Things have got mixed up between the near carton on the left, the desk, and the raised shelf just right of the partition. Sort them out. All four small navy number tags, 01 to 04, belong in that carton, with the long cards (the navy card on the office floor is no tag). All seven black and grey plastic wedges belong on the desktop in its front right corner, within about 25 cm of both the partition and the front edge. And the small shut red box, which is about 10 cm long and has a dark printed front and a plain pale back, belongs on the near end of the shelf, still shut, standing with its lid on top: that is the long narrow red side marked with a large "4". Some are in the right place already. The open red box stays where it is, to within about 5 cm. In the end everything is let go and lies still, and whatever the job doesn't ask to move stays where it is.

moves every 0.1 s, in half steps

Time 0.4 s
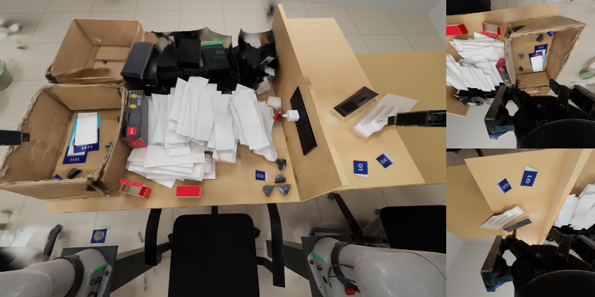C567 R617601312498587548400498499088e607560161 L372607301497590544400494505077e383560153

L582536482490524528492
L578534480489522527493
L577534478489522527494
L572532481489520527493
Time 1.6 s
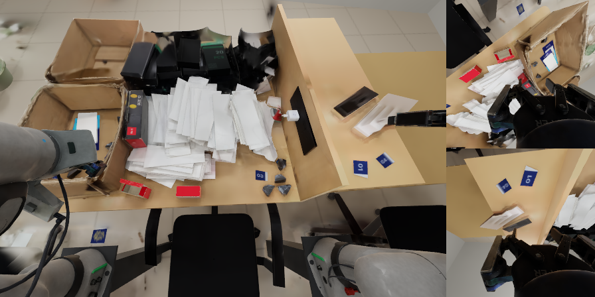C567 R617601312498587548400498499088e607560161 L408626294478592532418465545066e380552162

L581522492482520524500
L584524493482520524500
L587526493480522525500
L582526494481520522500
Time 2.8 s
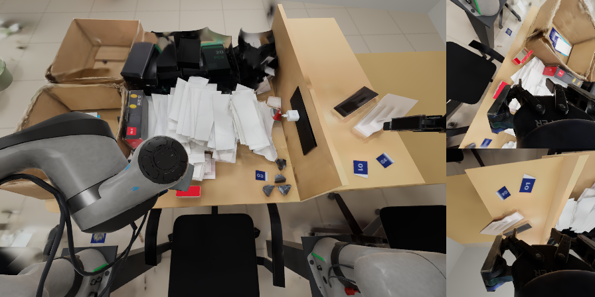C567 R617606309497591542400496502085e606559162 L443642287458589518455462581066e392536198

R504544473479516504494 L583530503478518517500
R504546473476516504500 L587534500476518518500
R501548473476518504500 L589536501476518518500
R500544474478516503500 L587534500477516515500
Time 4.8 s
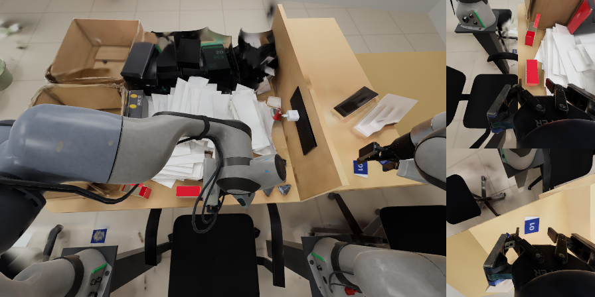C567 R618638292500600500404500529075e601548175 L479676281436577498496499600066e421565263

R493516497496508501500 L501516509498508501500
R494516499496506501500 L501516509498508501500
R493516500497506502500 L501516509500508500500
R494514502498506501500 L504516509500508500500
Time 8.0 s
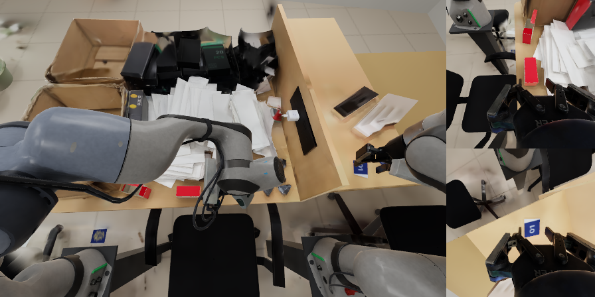C567 R617641292500600498406501533064e600546178 L479680282435576500500500600066e422567264

R502522506 L496498498
R502524506
R501524504
R501522502
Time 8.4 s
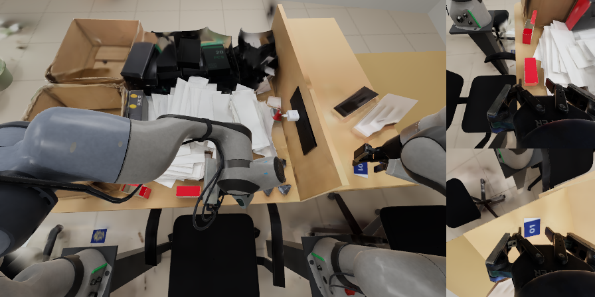C567 R617643293500600498406501533064e600545179 L479680282435576500500500600066e422567264

R500522500
R502522499
R502522499
R502522499
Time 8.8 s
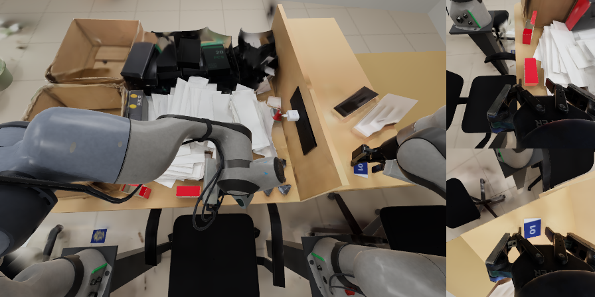C567 R617645293500600498406501533064e600544181 L479680282435576500500500600066e422567264

R502522499
R501522497
R501522497
R501522497
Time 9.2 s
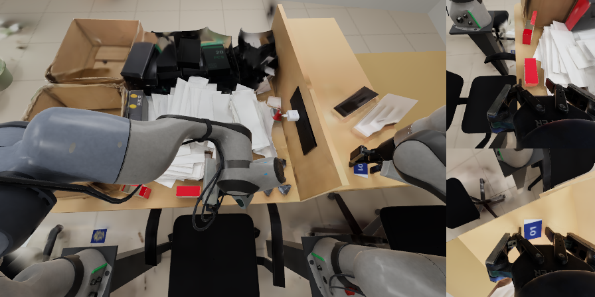C567 R617647293500600498405501533064e600544181 L479680282435576500500500600066e422567264

R502522499
R502524499
R502528496
R501532494
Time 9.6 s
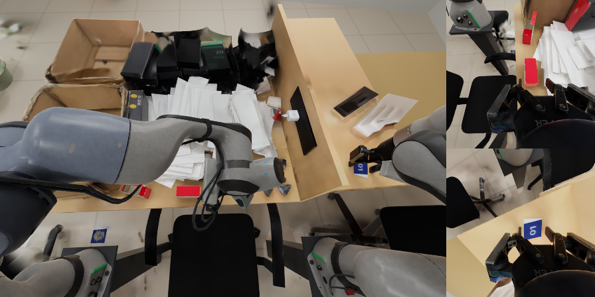C567 R617647294500600499405500533065e600544182 L479680282435576500500500600066e422567264

R500500500500500500500
hold
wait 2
R500500500500500500460
R500500500500500500460
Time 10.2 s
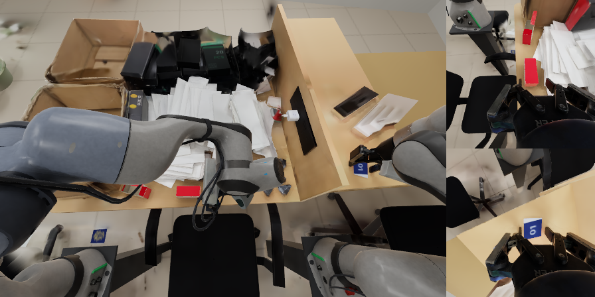C567 R617647295500600500405500533055e600544182 L479680282435576500500500600066e422567264

R500500500500500500460
R500502493498500501460
R499502491498500501460
R499502491498500501460
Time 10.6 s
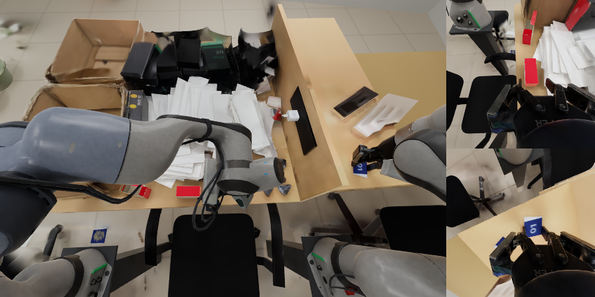C567 R617646295500600500405500533046e600544181 L479680282435576500500500600066e422567264

R499502491
R499502491
R499502491
R499502491
R499456491
R500412493
R501414497
R499430503
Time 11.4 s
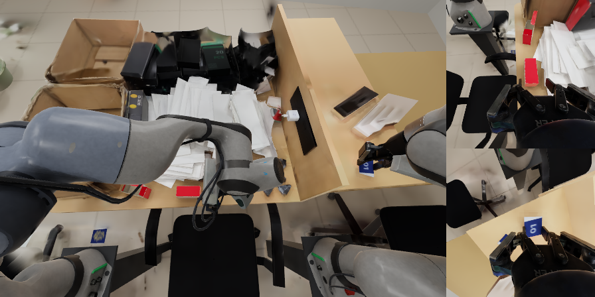C567 R617639294500600497406501533045e600545180 L479680282435576500500500600066e422567264

R498460501
R497482499
R497490499
R497490499
R497490499
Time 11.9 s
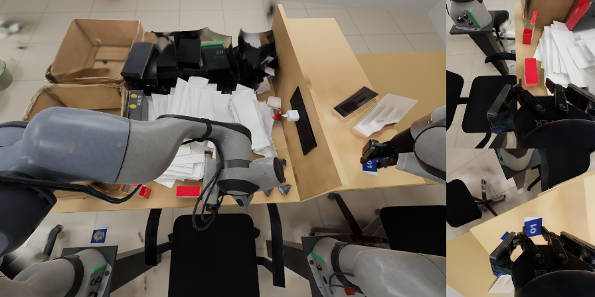C567 R617636294500600498406500533045e600545179 L479680282435576500500500600066e422567264

R497490499
R499492498
R499496498
hold
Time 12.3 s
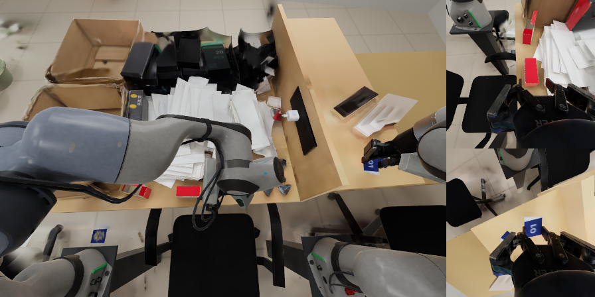C567 R617635294500600499406500533045e600546177 L479680282435576500500500600066e422567264

hold
hold
hold
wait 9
L482508498
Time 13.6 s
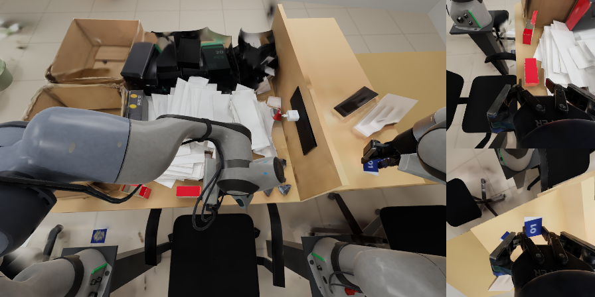C567 R617635294500600499405500533045e600547177 L479680282435576500500500600066e422567264

L462514497
L446534498
L435548500
L436554501
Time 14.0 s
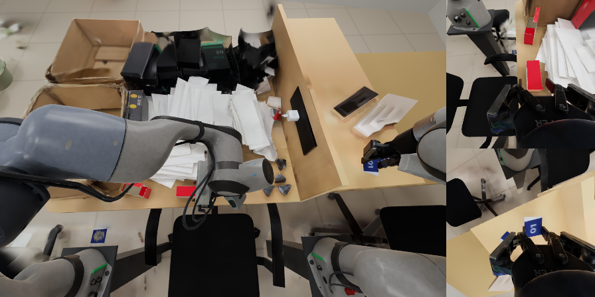C567 R617635294500600499405500533045e600547177 L472685280436576498500503600066e419566265

L441554505
L453544509507502500500
L464534514510502501500
L479518519510504501500
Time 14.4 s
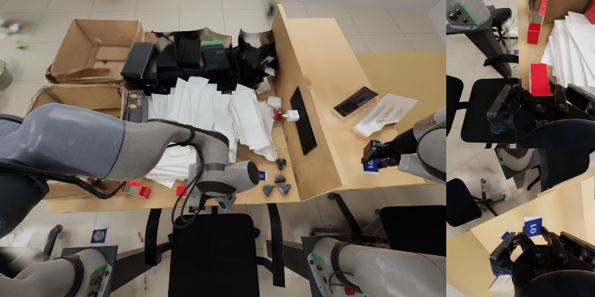C567 R617635294500600499405500533045e600547177 L465693279436577495498505600066e417566267

L490508521513504501500
L497500521513504501500
L500498522513506501500
L500498522513506501460
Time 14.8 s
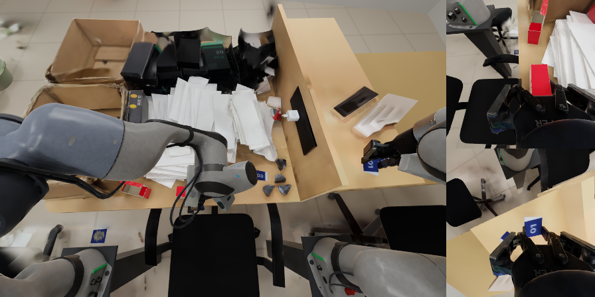C567 R617635294500600499405500533045e600547177 L464693279436577495498505600065e416566267

L500500522512506499460
L501500516510504501460
L499500510506502501460
L499500506504502502460
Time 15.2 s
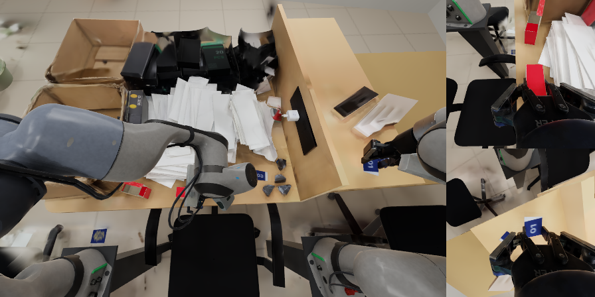C567 R617635294500600499405500533045e600547177 L464693281436577499499501600043e416565267

L501500504503502501460
L501500502501500502460
hold
hold
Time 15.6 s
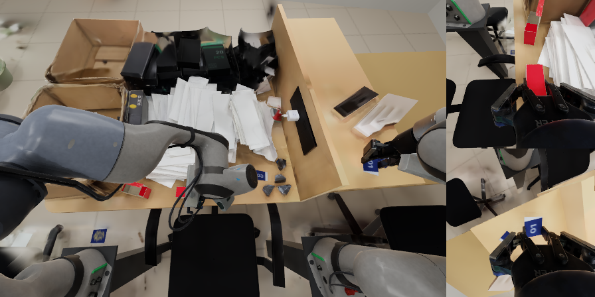C567 R617635294500600499405500533045e600546177 L464693281436576500500500600043e417565266

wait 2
L501470502
L501440502
L500412500
L499390496
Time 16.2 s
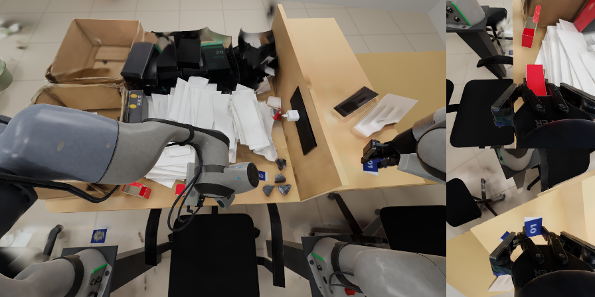C567 R617635294500600499405500533045e600546177 L465689283436576502500497600043e416563264

L498410487493500500490
L496440483490500499490
L492470481488500501490
L487490477487500502490
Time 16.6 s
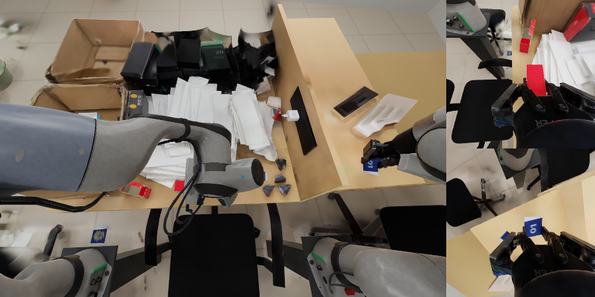C567 R617635294500600499405500533045e600546177 L466678284436577505500494600043e414557259

L489496476485498503490
L490496478486498500490
L496496483488498501490
L498496489493500500490
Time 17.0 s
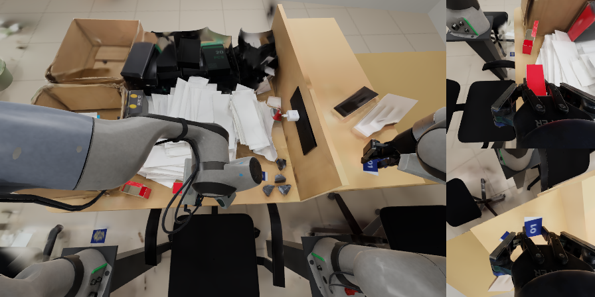C567 R617635294500600499405500533045e600546177 L464678282436576501500499600043e413557260

L501496494
L502500496
L503500498
hold
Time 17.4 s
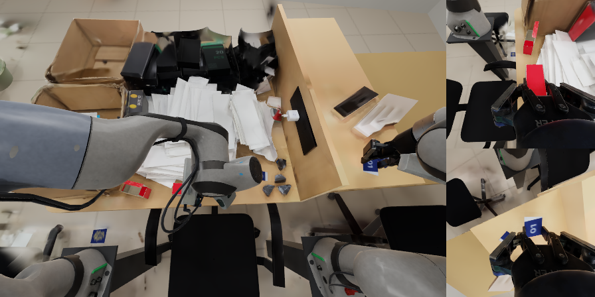C567 R617635294500600499405500533045e600546177 L464678281436576500500500600043e413556260

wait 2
L514502500508496487490
L528502498518492476490
L539502498527488465490
L538496499533484459490
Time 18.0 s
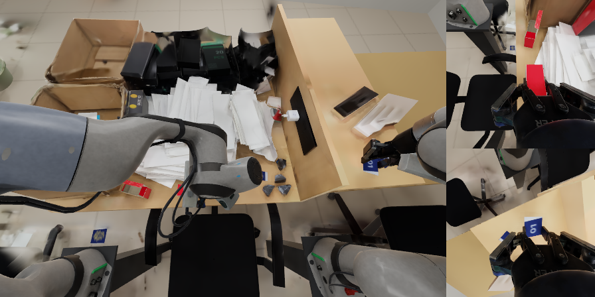C567 R617635294500600499405500533045e600546177 L470680281444583502497495600043e411555258

L534490501536482457490
L530486502538482456490
L528484503538482456490
L528486503536482457490
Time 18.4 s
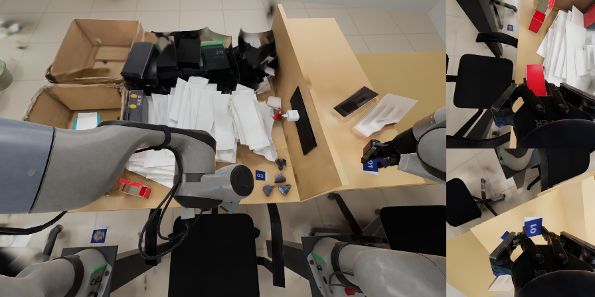C567 R617635294500600499405500533045e600546177 L476680280461591509487484598043e407549252

L529486505535482455490
L532486508535482455490
L532486512534482454490
L532486512534482454490
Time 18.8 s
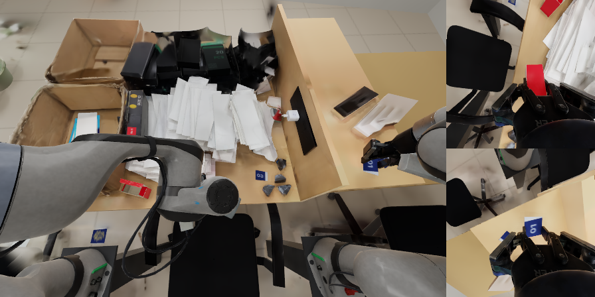C567 R617635294500600499405500533045e600546177 L483680279483597520470476592043e404543244

L533486514531484453490
L533488514531484453490
L536488515527484451490
L539488512525484450490
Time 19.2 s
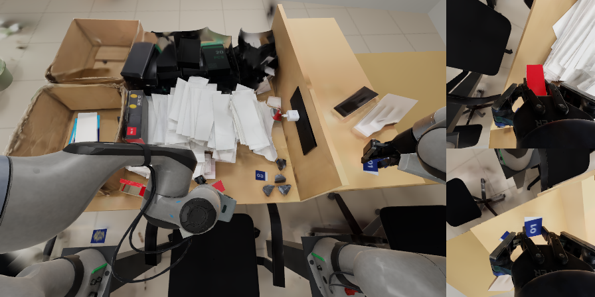C567 R617635294500600499405500533045e600546177 L489680281503595532456473586043e403541240

L542488508522484450490
L543488507519484449490
L545490506516486448490
L547494502514488448490
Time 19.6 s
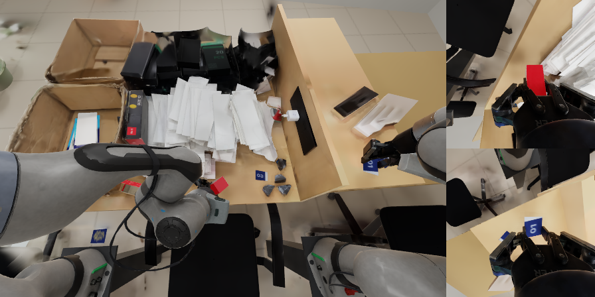C567 R617635294500600499405500533045e600546177 L493680284522587543442476578043e403542241

L553498504511488447490
L559502506508490447490
L565510507507490445490
L565518512505490446490
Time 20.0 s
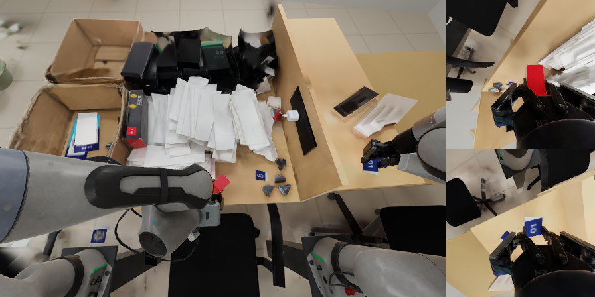C567 R617635294500600499405500533045e600546177 L498679286541575552432486572043e405543242

L560530504502494456490
L551538497500498467490
L540542500498500475490
L532538501497500481490
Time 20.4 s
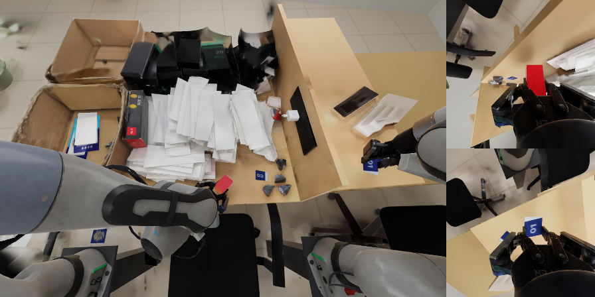C567 R617635294500600499405500533045e600546177 L503684286550566556429495570043e407546248

L526532500496502486490
L522528497495502489490
L522524497494504492490
L521522496496504493490
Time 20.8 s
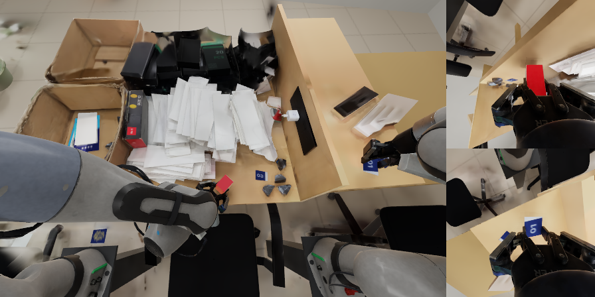C567 R617635294500600499405500533045e600546177 L503688287551565556428497569043e409549252

L520522494496504493490
L518518495496504493490e500522536
L517514493496504493490e499520532
L517510493497504495490
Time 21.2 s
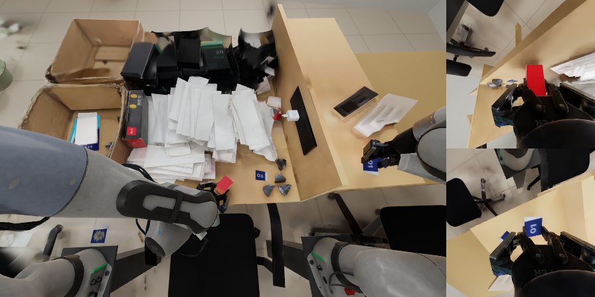C567 R617635294500600499405500533045e600546177 L504689287551565556427498569043e409551254

L516508495497506495490
L517506493498506497490
L517504493499506496524
L516504495498504497524
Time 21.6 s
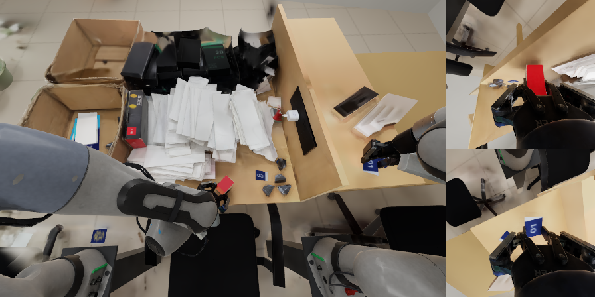C567 R617635294500600499405500533045e600546177 L504690287552565555428498570043e409551256

L509504496498502497524
L506504498498500497518
L502502499499500498506
hold
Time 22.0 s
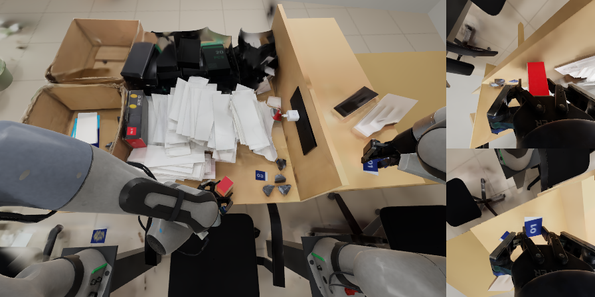C567 R617635294500600499405500533045e600546177 L506690286554565554429500571067e409552257

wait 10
L487474487
L475448476
L459412463499502503500
L441382455500502507500
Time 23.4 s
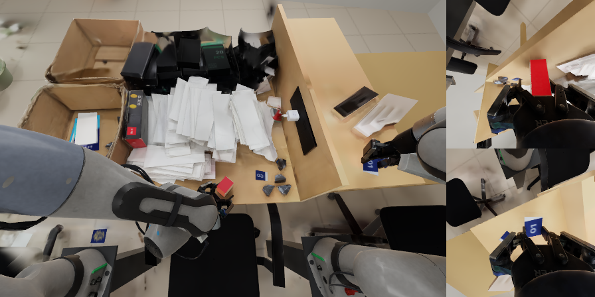C567 R617635294500600499405500533045e600546177 L507687284555564553430501572067e408551255

L455386475502506521500
L476398497503512534500
L508430516504520543500
L529460526500524543500
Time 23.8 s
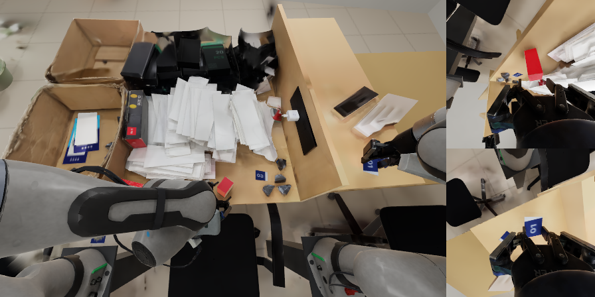C567 R617635294500600499405500533045e600546177 L504672281548572550436490576067e402541239

L537484526495520532500
L550502525491522530500
L545512513488518522500
L557516513488522525500
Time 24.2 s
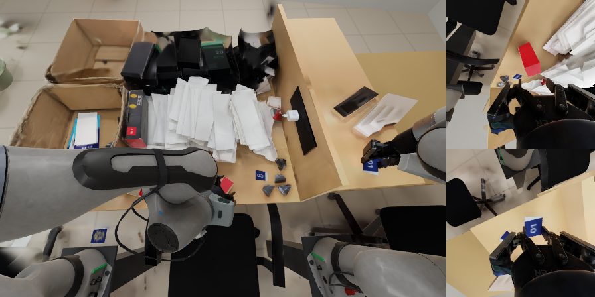C567 R617635294500600499405500533045e600546177 L508670285540579546445481581067e403542241

L550516510489518519500
L564518517487524523500
L573522524484526527500
L564520525487522523500
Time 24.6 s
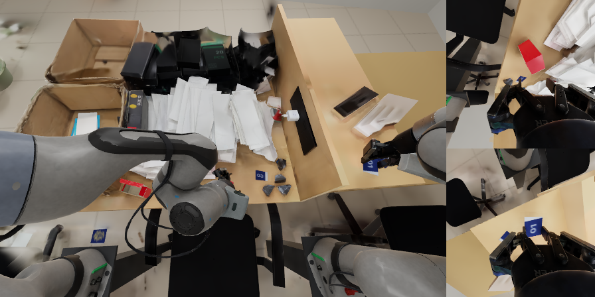C567 R617635294500600499405500533045e600546177 L514671288534586538456478587067e406546247

L574530528486526526500
L581536525483530528500
L591542529479534533500
L599546533474536534500
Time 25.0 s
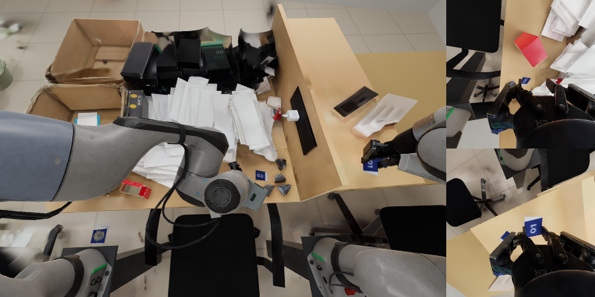C567 R617635294500600499405500533045e600546177 L522674291523592531473476593067e411553257

L602554535470538531500
L605560536468538531500
L582552523473526520500
L580556516472526519506
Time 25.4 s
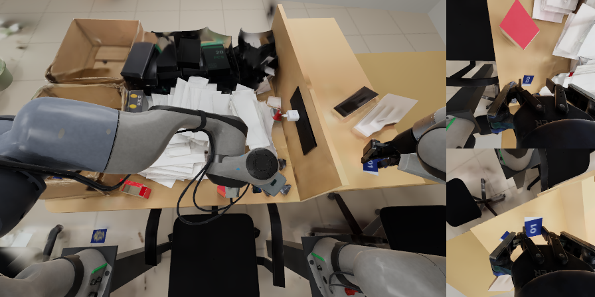C567 R617635294500600499405500533045e600546177 L533680298512597519491482598067e418568268

L574554511472526519506
L567544511473526518506
L560546508476522514500
L553548504478516510500
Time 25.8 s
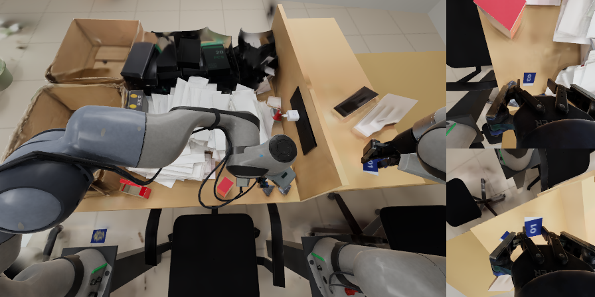C567 R617635294500600499405500533045e600546177 L540685301505599511503489599073e426581271

L542548499478514507500
L534542497482512505500
L528536496483510504500e541554490
L526530495483510504500e537546487
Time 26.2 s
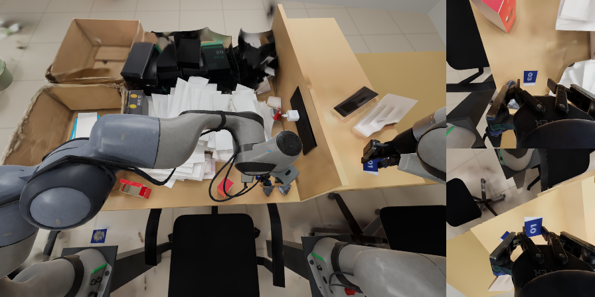C567 R617635294500600499405500533045e600546177 L543690302502600507506493600073e431588271

L522526497486510504500
L522526497489510505500
L521528496489510505500
L519526492488508503500
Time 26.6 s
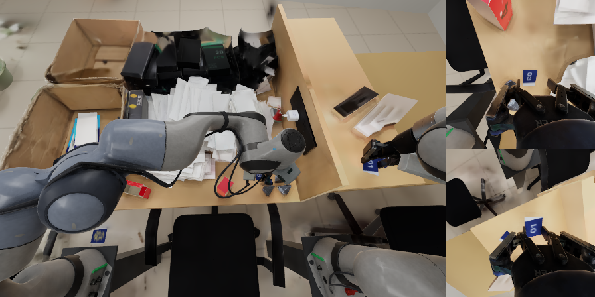C567 R617635294500600499405500533045e600546177 L545692303500600505509495599073e434592270

L516522492488506501500
L512518492488506501500
L509514492491506501500
L509512492491506501500
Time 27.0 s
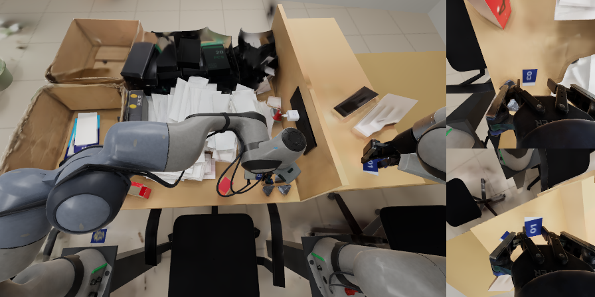C567 R617635294500600499405500533045e600546177 L546693303500600503510497599073e435594270

L508512490491506501500
L508512490493506500500
L506510494496504501500
L503506498
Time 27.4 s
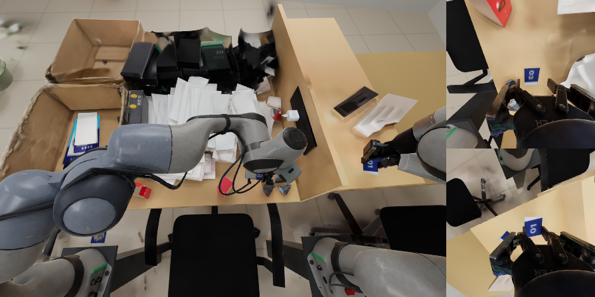C567 R617635294500600499405500533045e600546177 L547695302499600500512500599073e437596269

hold
hold
L498496501
hold
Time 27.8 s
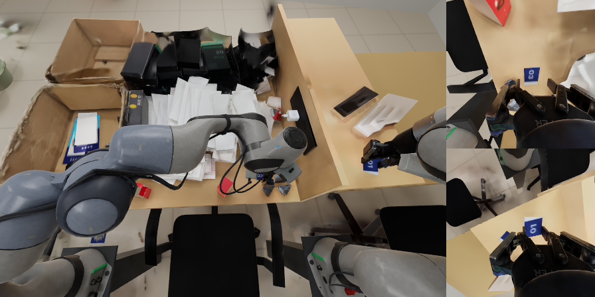C567 R617635294500600499405500533045e600546177 L547695302499600500512500599073e437597269

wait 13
L497504499499500498491
L497510499499500498491
L499516498499500498491
L499522498
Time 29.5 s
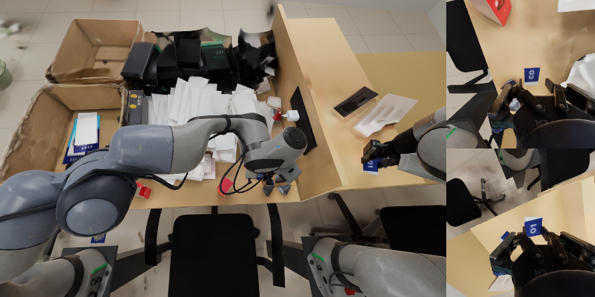C567 R617635294500600499405500533045e600546177 L547695302499600500513500599064e437597269

L500526500498500497500
L501530502
L502534503
L504536502
